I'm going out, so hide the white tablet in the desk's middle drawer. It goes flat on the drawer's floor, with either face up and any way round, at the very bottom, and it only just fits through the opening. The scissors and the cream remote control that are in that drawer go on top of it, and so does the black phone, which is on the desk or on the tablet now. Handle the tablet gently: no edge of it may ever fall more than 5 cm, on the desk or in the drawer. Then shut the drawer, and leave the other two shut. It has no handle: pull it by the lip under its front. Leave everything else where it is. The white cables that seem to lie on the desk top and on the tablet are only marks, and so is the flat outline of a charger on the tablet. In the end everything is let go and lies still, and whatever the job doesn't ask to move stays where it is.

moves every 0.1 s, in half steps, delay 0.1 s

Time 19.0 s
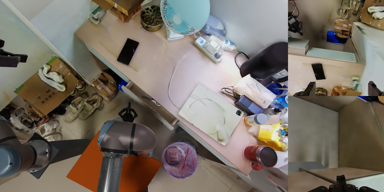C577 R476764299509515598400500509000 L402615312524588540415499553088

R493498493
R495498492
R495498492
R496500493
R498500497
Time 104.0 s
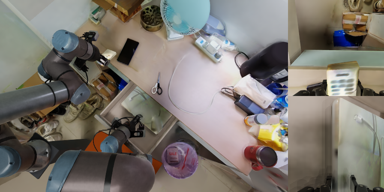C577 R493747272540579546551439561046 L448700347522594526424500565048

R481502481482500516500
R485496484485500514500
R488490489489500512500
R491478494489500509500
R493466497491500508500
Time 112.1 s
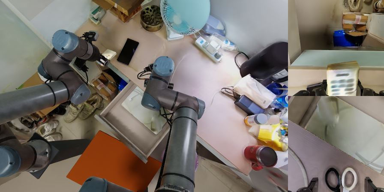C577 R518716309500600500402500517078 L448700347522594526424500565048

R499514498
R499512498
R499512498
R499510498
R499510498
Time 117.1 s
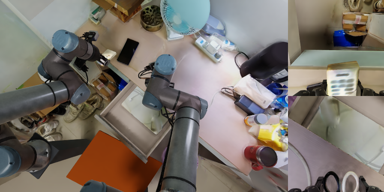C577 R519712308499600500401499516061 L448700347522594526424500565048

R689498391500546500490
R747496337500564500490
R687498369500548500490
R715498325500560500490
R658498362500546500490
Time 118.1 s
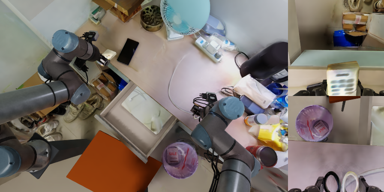C577 R573711268499600500422499563061 L448700347522594526424500565048

R515502479500506500490
R505502490
R501500494
hold
hold
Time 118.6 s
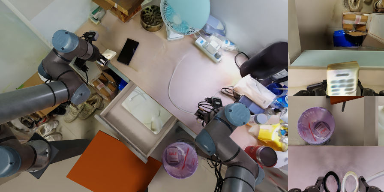C577 R575711265499600500424499565061 L448700347522594526424500565048

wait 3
L513502494
L551510472
L603522435497500499490
L664534389
L717544338497500502490
L680538359
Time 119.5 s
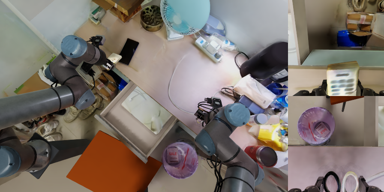C577 R575711265499600500424499565061 L461703338522594525424500565048

L701544322
L647532362
L667540320
L679544279
L644536314
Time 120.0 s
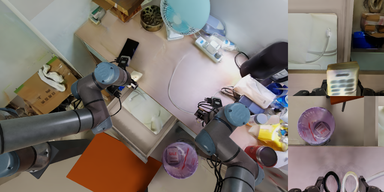C577 R575711265500600500424499565061 L488709314521595524424500565048

L645540287502500499490
L632540281
L599532326
L586528335503500498490
L561522370
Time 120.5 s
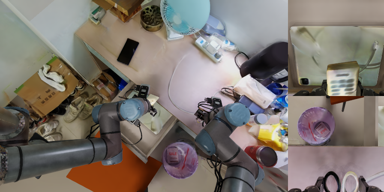C577 R575711265500600500424499565061 L507714286521595525424500565048

L541514409
L525510443
L514506470
L507502486
L505502492
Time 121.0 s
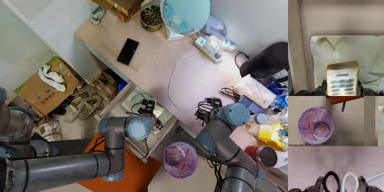C577 R575711265499600500424499565061 L513716273522594526424500565048

L502500496
hold
hold
hold
L509530496
L523596485
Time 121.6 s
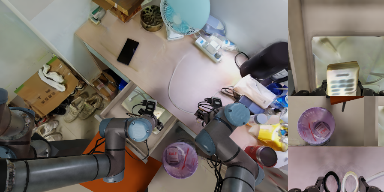C577 R575711265499600500424499565061 L513717272521594526424499565048

L536662474
L534680471
L525646476
L514598484
L506554491
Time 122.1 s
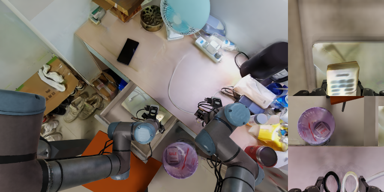C577 R575711265499600500424499565061 L517736269521594526424499565048

L502526496
L502512499
L500504500
hold
hold
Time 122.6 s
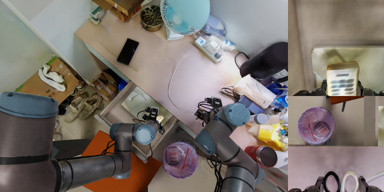C577 R575711265499600500424499565061 L518741268522594526424500565048

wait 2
L500504500
L500506500
L500510500
L498514501
L500514500
L500514500
L500512500
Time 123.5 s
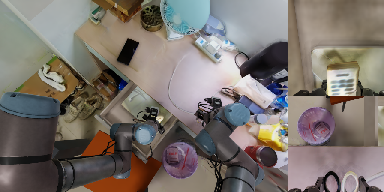C577 R575711265499600500424499565061 L518742268522594526424500565048

L500510500
L500510500
L500510500
L500510500
L500508500
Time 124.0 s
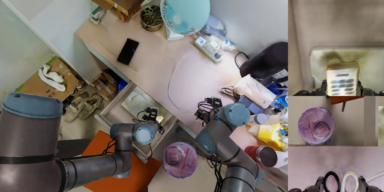C577 R575711265499600500424499565061 L518744268522594526424500565048

L500508500
L500508500
L500510500
L501510502
L503510501
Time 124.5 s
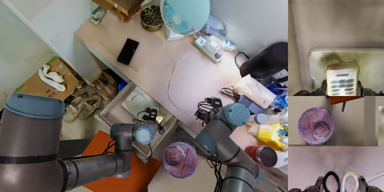C577 R575711265499600500424499565061 L517745268522594526424500565048

L503506501
L503504501
hold
hold
hold
L500500500500500500518
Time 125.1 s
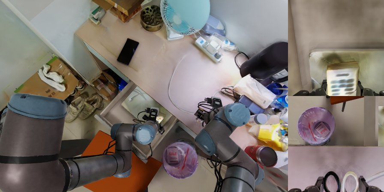C577 R575711265499600500424499565061 L518746268522594526424500565048

L498500501500500500518
L498498501500500500518
L498498501500500500518
L499486498500500500518
L499474498
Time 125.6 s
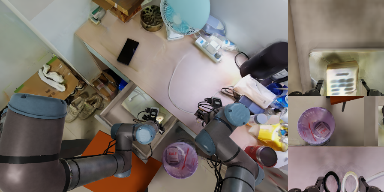C577 R575711265499600500424499565061 L518746268522594526424500565066

L499462498
L499454498
L499450498
L499450498
L499460498
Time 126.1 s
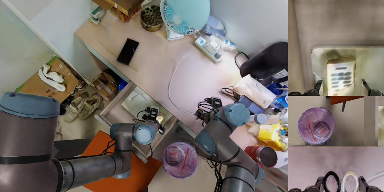C577 R575711265499600500424499565061 L518740268522594526424500565066

L500472500
L500482500
L502490499
L502494499
L502496499
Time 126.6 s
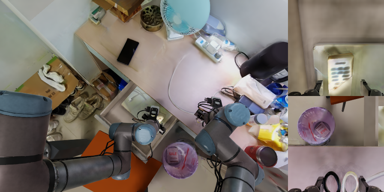C577 R575711265499600500424499565061 L518737268521594526424499565066

hold
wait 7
L489470538502496499500
L459402620503490498500
L416338698505482497500
L419352681503484498500
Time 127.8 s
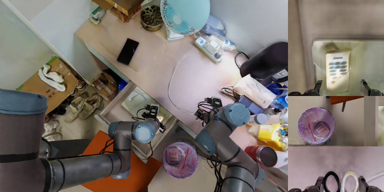C577 R575711265499600500424499565061 L517732273522594527423500564066

L411358675503484498500
L433404617502490499500
L452440574502494499500
L471468540
L483486521
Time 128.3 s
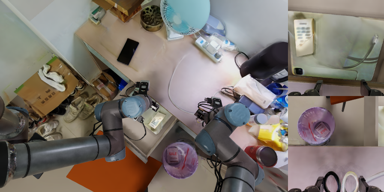C577 R575711265499600500424499565061 L507714295521593530419500558066

L489494509
L493500504
L495500503
hold
hold
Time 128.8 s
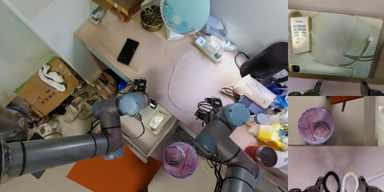C577 R575711265499600500424499565061 L505712297521593530419500558066

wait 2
L495502529500496500500
L477500608502490499500
L444500715503482498500
L447500701503482498500
L406500778505476497500
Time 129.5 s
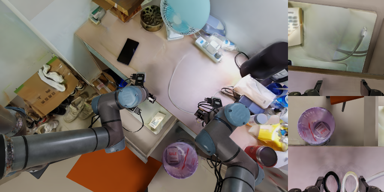C577 R575711265499600500424499565061 L501712312520593532416500554066

L421500716505482497500
L378502767507478496500
L400502703505482497500
L373502723505480497500
L381502692505482497500
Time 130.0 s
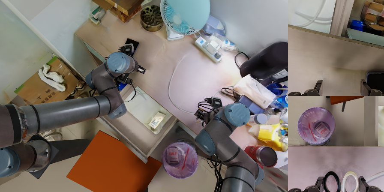C577 R575711265499600500424499565061 L486712347518592536411500545066

L407502644503488498500
L438500595503492498500
L465500553
L484500527
L494502513
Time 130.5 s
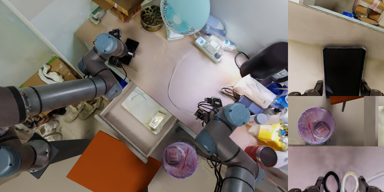C577 R575711265499600500424499565061 L475712364517591539408500540066

L499502506
hold
hold
hold
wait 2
L502506499498500501522
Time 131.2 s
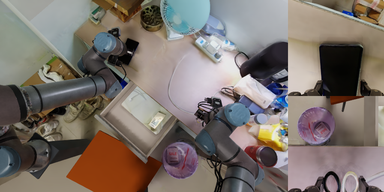C577 R575711265499600500424499565061 L475712365517591539408500540066

L503512501498500501522
L503516501498500501522
L503520501500500500522
L503520501500498500512
L503518501
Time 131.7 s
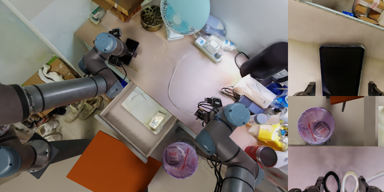C577 R575711265499600500424499565061 L475714365517591538408500540088

L501518502
L500516500
L500514500
L500512500
L500512500
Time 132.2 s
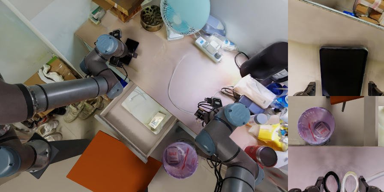C577 R575711265499600500424499565061 L476717365517591539408500539088

L500512500
L498510501
L498510501
L498508501
L498508501
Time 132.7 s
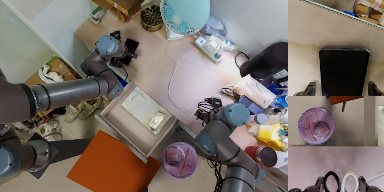C577 R575711265499600500424499565061 L476718366517591539408500539088

L498508501
L498510501
L498510501
L498510501
L498508501
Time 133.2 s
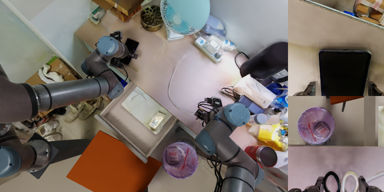C577 R575711265499600500424499565061 L476720366517591539408500539088

L498508501
L498506501
hold
hold
hold
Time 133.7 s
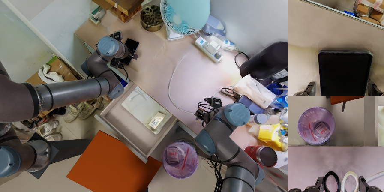C577 R575711265499600500424499565061 L476720366517591539408500539088

L497500499500500500460
L497500499500500500460
L497500499500500500460
hold
L499500498500500500460
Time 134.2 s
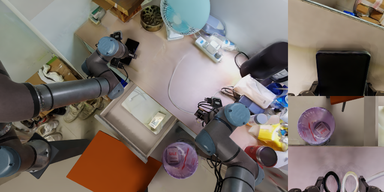C577 R575711265499600500424499565061 L476721366517591539408500539077

L499500498500500500460
L499502498500500500460
L500482500500500500460
L500446500
L500428500
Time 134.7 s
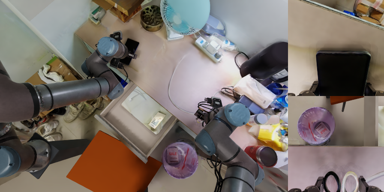C577 R575711265499600500424499565061 L475720366517591539408500539076

L503430501
L504446502
L503466501
L503480501
L504486502
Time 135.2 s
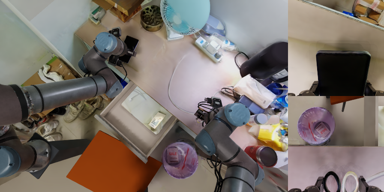C577 R575711265499600500424499565061 L475713365516591539408500539076

L504492502
L504496502
hold
hold
hold
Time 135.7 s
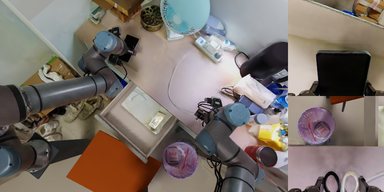C577 R575711265499600500424499565061 L476711366517590539408500539076

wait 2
L506504477498502501490
L525506417498508501490
L543510331498514501490
L553512239498524501490
L542508270500520500490
L525512219500526500490
L510508291501520502490
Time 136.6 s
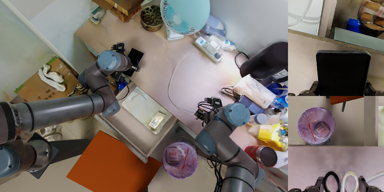C577 R575711265499600500424499565061 L482713341520591537411500546076

L489512247501524502490
L462516224501528502490
L462514277500524500490
L441516276500526500490
L430514304500524500490
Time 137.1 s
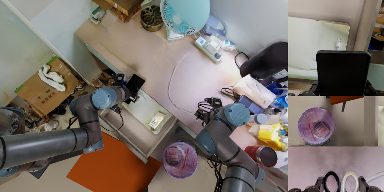C577 R575711265499600500424499565061 L480715301524591534419500558076

L434512343500520500490
L448508391500514500490
L465506435500508500490
L480504465
L489502483
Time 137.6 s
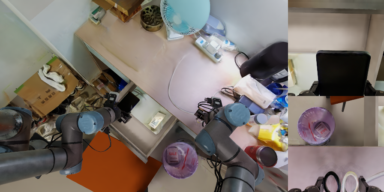C577 R575711265499600500424499565061 L473716282527591532424500565076

L493500493
L496500498
hold
hold
hold
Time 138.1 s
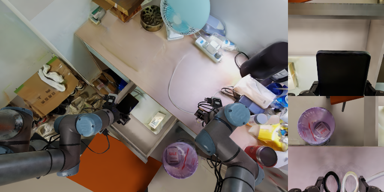C577 R575711265499600500424499565061 L472716281527591532424500565076

L510508508
L535532528
L564568554
L590610584
L597646606
L588662614
L567646600
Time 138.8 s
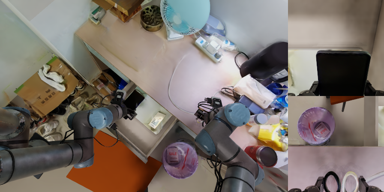C577 R575711265499600500424499565061 L481727289527591532424500565076

L543608570
L524568544
L512538523
L506520513
L503510505
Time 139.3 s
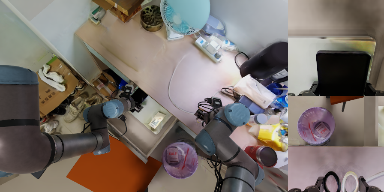C577 R575711265499600500424499565061 L488742299527591532424500565076

L502506503
L501504502
hold
hold
hold
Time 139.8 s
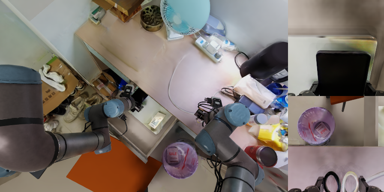C577 R575711265499600500424499565061 L488743300527591532424500565076

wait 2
L500502500
L500506500
L500510500
L500512500
L500512500
L500512500
L500512500
L500510500
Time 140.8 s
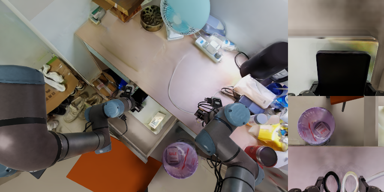C577 R575711265499600500424499565061 L488745300527591532424500565076

L502510499
L502510499
L502510499
L500510500
L500508500
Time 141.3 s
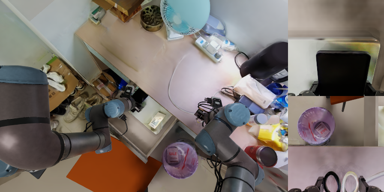C577 R575711265499600500424499565061 L488746300527591532424500565076

L500508500
L500508500
L500508500
L502508499
L502506499
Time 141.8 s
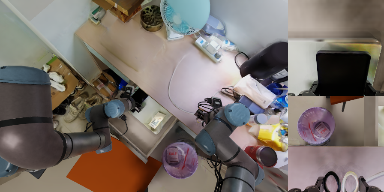C577 R575711265499600500424499565061 L488747300527591532424500565076

L502504499
hold
hold
L500502500502500499514
L500500500502500499512
